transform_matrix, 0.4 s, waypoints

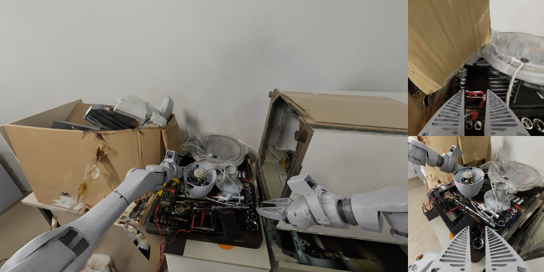R 434 -179 151, 55 50 -67, 67 -75 0, 30. L 781 162 45, 83 -14 -55, -17 -98 0, 44. Base. Camera 45 31 644, 88 0 -47, 0 -100 1
right matrix: 0.500 0.665 0.554 0.434 0.443 -0.746 0.497 -0.179 0.744 -0.003 -0.668 0.151; gripper: 0.030
left matrix: 0.538 -0.173 0.825 0.781 -0.098 -0.985 -0.142 0.162 0.837 -0.004 -0.547 0.045; gripper: 0.044
base: 0.000 0.000 0.000

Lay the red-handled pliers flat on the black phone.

right matrix: 0.501 0.666 0.553 0.434 0.442 -0.746 0.498 -0.179 0.744 -0.004 -0.668 0.151
left matrix: 0.506 -0.172 0.845 0.831 -0.091 -0.985 -0.146 0.149 0.858 -0.004 -0.514 0.039; gripper: 0.000
